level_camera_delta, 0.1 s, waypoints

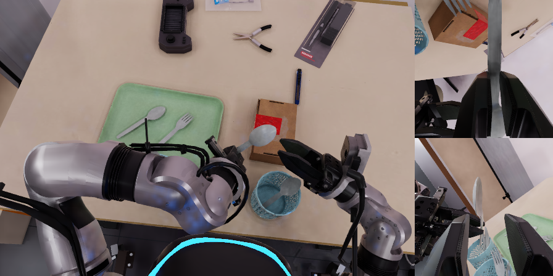R 131 434 160, -83 -26 49, 30 54 79, 33. L 50 457 161, 34 67 66, -60 -39 70, 10. Camera 669, 0 92 38, 100 0 0

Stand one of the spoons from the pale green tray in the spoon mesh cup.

R499500500500500500499 L500501501499499499490
